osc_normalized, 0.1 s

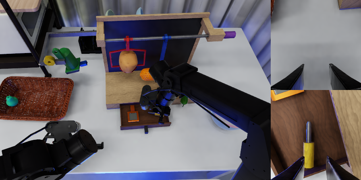R 329 -123 68, 14 8 -99, 96 -25 12, 24. L 193 151 126, 61 -2 -79, -2 -100 1, 29. Camera -4 -4 699, 55 -4 -84, -3 -100 3

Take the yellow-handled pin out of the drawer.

[0.001, -0.003, 0.000, 0.000, 0.000, 0.000, 0.42, 0.000, 0.000, 0.000, 0.000, 0.000, 0.000, 0.31]
